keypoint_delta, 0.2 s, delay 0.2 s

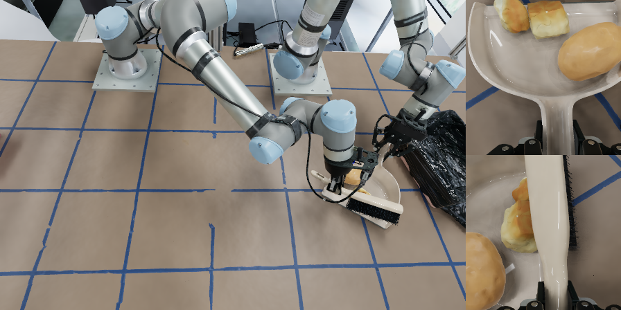R 381 728 312, 35 91 -22, -53 0 -85, 23. L 546 724 432, -22 91 -34, -85 0 53, 31. Camera 792, 5 86 50, 100 -6 0

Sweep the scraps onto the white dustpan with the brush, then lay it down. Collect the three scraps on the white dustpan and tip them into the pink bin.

R503499503487500481512500520 L500500500526500484474500516
